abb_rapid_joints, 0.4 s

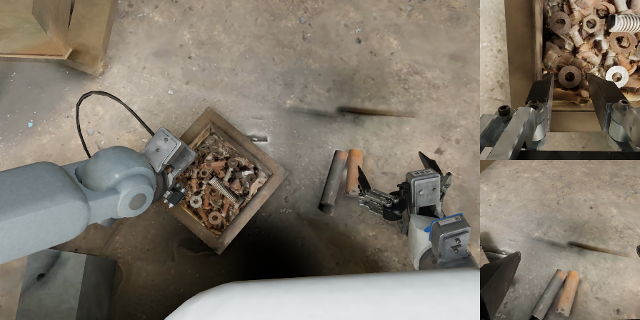R joints -113 72 28 123 12 -14 2, 311 -213 231, 81 13 -57, 16 -99 1, 101. L joints 17 -39 68 -103 -78 39 -27, 319 145 90, 17 -17 -97, -68 -73 1, 31. Camera 106 40 1189, 22 -1 -98, -6 -100 0
T_ROB_R: MoveAbsJ [-113.3,72.2,28.4,123.0,11.5,-14.4,1.9], vmax, fine, tool0;
T_ROB_R: g_MoveTo 101.4;
T_ROB_L: MoveAbsJ [17.1,-38.9,68.4,-103.3,-78.0,38.8,-27.0], vmax, fine, tool0;
T_ROB_L: g_MoveTo 30.7;

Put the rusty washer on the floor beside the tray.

T_ROB_L: MoveAbsJ [17.0,-39.0,68.9,-103.0,-77.9,38.3,-27.0], vmax, fine, tool0;
T_ROB_L: g_MoveTo 30.4;
